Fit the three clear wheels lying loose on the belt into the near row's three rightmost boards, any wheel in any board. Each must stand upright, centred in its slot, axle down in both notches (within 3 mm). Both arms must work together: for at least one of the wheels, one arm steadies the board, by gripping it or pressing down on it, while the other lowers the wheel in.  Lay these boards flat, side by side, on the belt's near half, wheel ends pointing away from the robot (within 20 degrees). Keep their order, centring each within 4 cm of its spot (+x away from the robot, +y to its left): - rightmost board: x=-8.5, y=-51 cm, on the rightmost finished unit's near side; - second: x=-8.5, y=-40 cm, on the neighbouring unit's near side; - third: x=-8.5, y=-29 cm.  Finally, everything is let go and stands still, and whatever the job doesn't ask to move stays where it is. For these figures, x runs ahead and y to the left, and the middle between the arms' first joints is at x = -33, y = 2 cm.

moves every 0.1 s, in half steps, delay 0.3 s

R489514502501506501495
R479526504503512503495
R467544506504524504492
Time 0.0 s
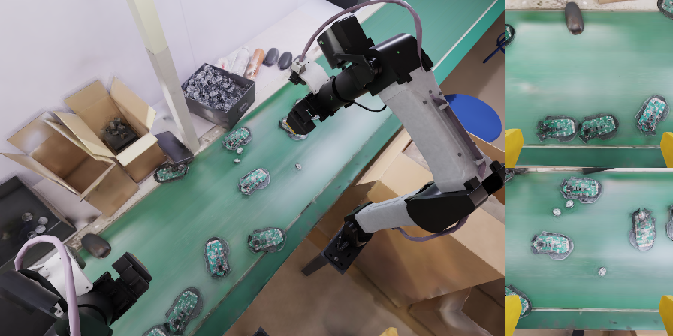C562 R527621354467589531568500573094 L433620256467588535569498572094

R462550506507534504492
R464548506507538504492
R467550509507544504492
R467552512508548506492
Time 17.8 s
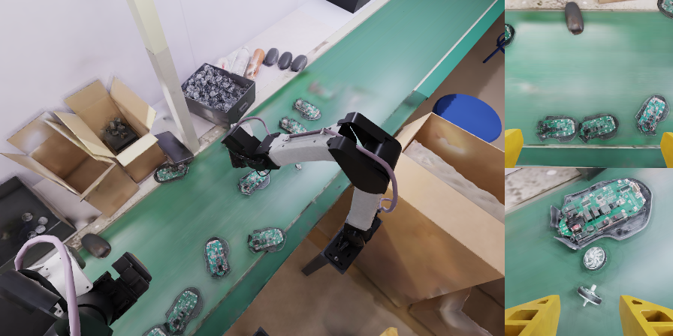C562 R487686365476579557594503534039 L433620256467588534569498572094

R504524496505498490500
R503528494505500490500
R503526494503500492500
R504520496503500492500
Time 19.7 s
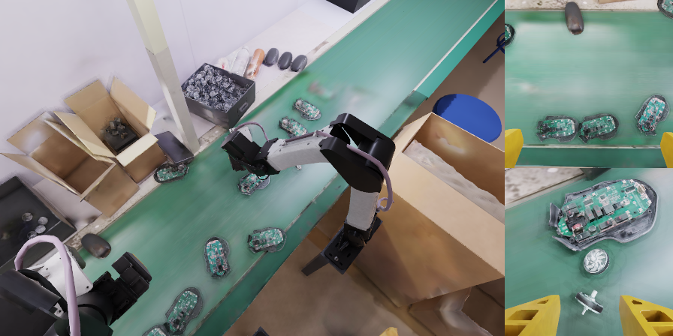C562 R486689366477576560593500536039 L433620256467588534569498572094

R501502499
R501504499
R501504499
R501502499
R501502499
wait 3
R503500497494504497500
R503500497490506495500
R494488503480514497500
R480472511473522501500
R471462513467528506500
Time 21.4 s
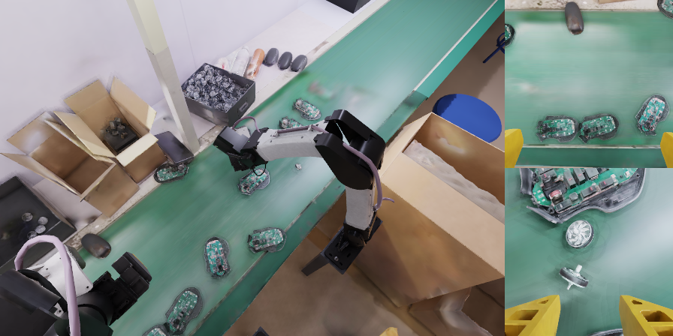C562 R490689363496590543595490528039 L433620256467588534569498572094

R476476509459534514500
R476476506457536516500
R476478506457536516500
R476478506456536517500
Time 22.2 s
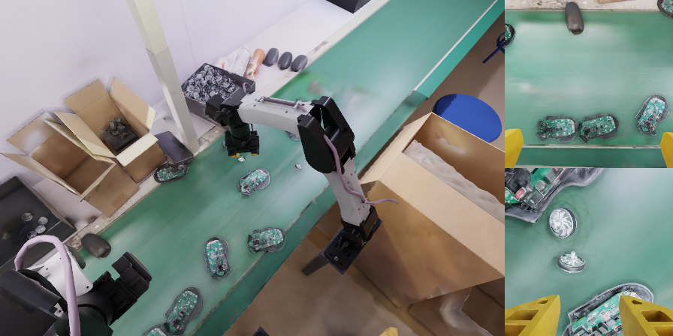C562 R490685363507600499600493501039 L433620256467588534569498572094

R471508508481520518500
R476512504487514515500
R480508505490512512500
R484510509493510510500
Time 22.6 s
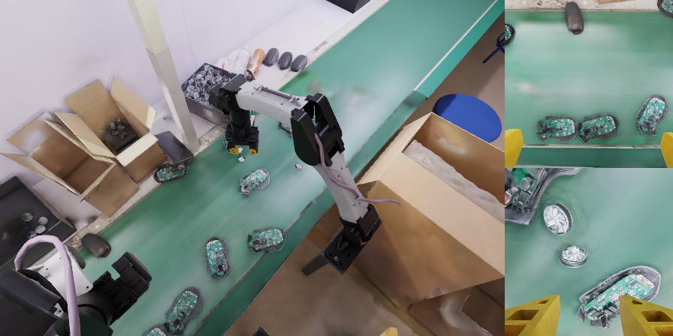C562 R489686364504598480599494490039 L433620256467588534569498572094

R484506512495510510500
R484506515498510510500
R484506515498508510500
R488506514497508508500
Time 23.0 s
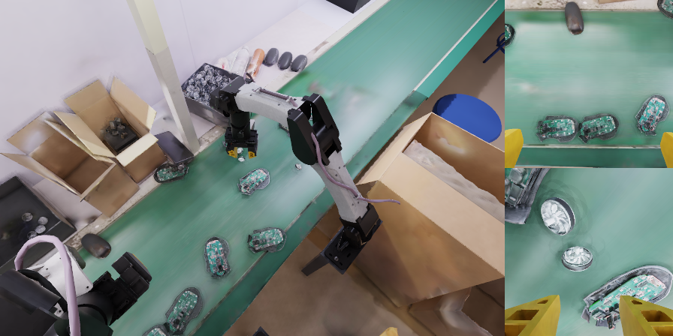C562 R488688363503597476599495489039 L433620256467588534569498572094

R491504511496508507500
R491498511497508508500
R490494512497508508500
R488494511498508507500
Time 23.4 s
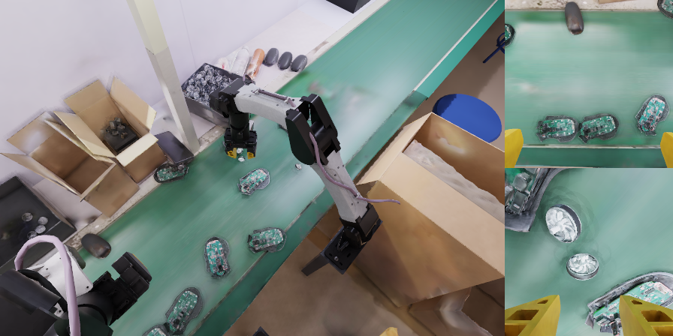C562 R487690363502597476599495488039 L433620256467588534569498572094

R490494512498508507500
R490494512500508508500
R488492514500508508500
R490492512500508508500
R491492511500508508500
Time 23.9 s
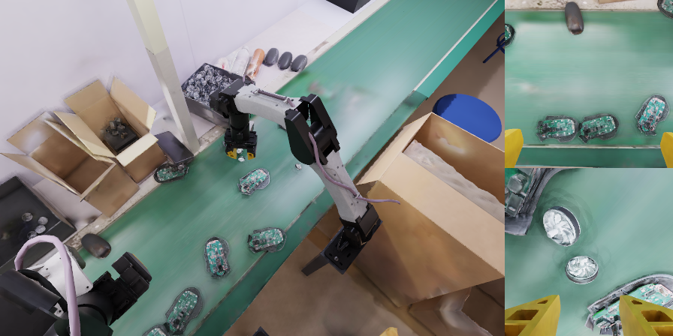C562 R487690363502597476599495488039 L433620256467588534569498572094

R491492511498508507500
R493492510498508507500
R491492511498508507500
R491492511498506507500
R493490510504504507500
R491490511510500507500
R496486507523494504500
R501476504534486501500
R501460504544480503500
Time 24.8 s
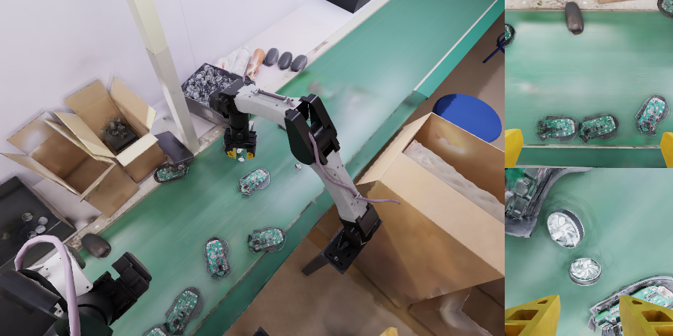C562 R487691364500597478599497488039 L433620256467588534569498572094

R497448506549478506500
R503448509551476504500
R507454510551478502500
R510458510551476502500
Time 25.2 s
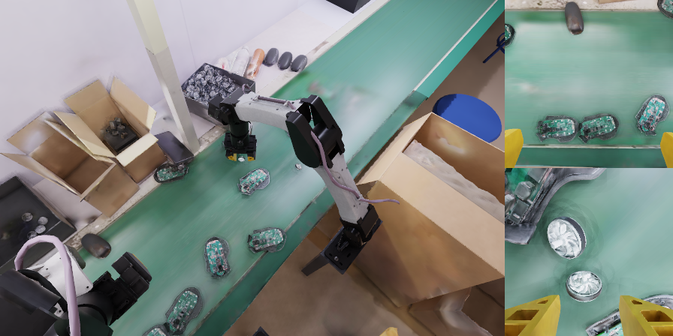C562 R487692363502600495600498496039 L433620256467588534569498572094

R508458509549476503500
R510456510549476506500
R507456510551476507500
R508456509551476507500
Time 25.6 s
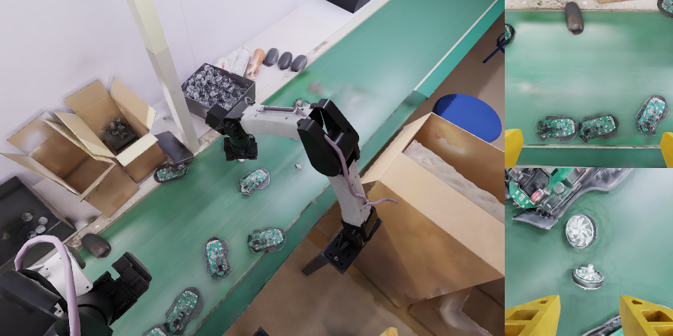C562 R487690363499598520600499509039 L433620256467588534569498572094

R508456506549476506500
R508460506548478507500
R508464506548478510500
R507480507535484505500
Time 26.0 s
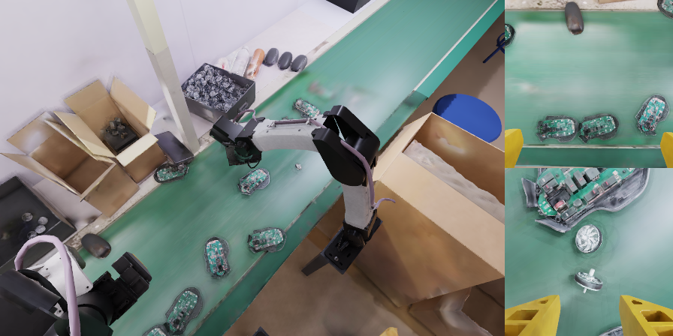C562 R487688363489589543597501523039 L433620256467588534569498572094

R507492507521490499500
R500496508513494499500
R496496507508496503500
R496502507506498503500
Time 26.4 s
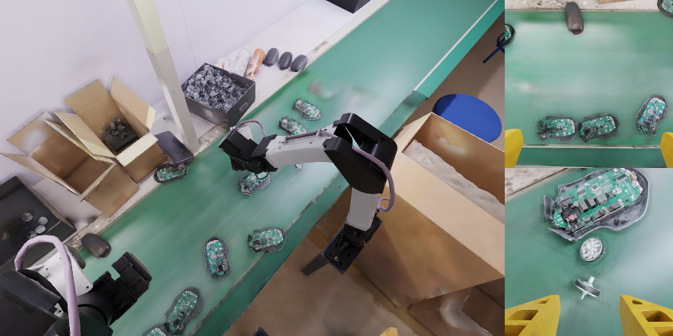C562 R488688364481579558595499532039 L433620256467588534569498572094

R497506503
R497510503
R497514503
R497512503
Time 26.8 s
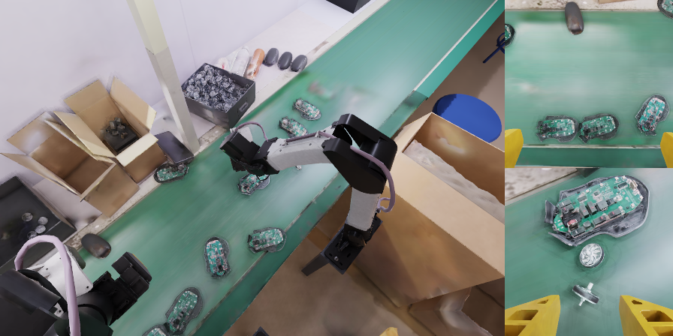C562 R487688365479577560594499533039 L433620256467588534569498572094

R497508503
hold
hold
hold
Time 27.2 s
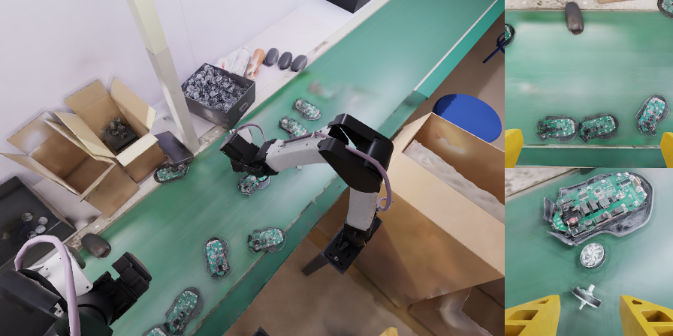C562 R487690365480577560594499534039 L433620256467588534569498572094

hold
hold
hold
hold
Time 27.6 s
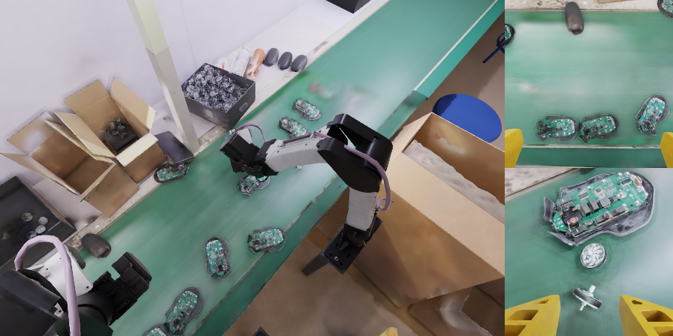C562 R487690365479577560594499534039 L433620256467588534569498572094

R503498500496502498500
R503496500490506495500
R500490500478512494500
R486476508470520498500
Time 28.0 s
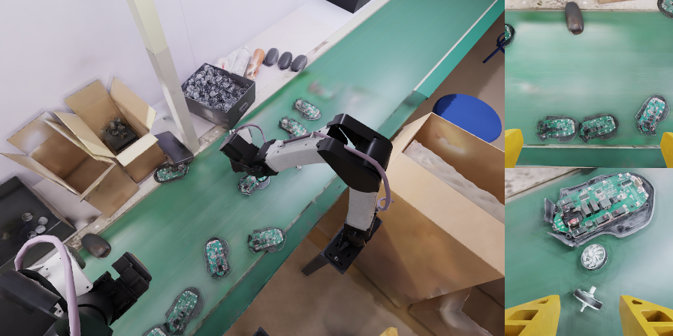C562 R487690365480577560594499533039 L433620256467588534569498572094

R473464512466526507500
R474466513463530510500
R478470512459532511500
R478474509457532510500
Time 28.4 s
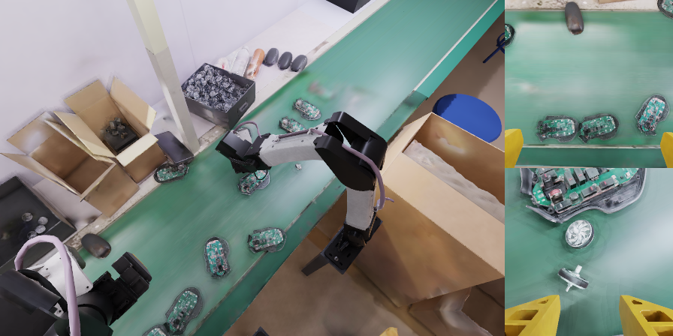C562 R490691363494587549595490529039 L433620256467588534569498572094

R477474508457532513500
R476474506456532514500
R477474505456532514500
R477474502454532516500
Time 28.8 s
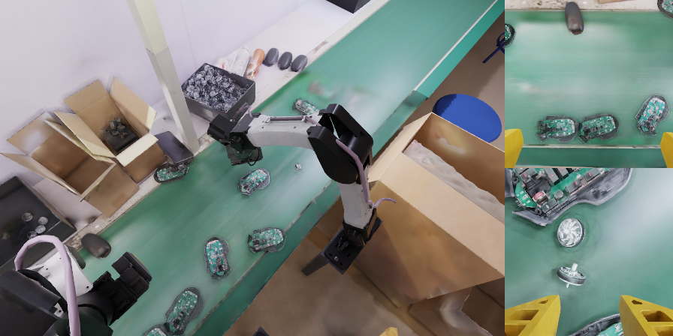C562 R490688363504596529598491517039 L433620256467588534569498572094

R477474502454532516500
R479474501453534517500
R477478499453534517500
R477480499454534518500
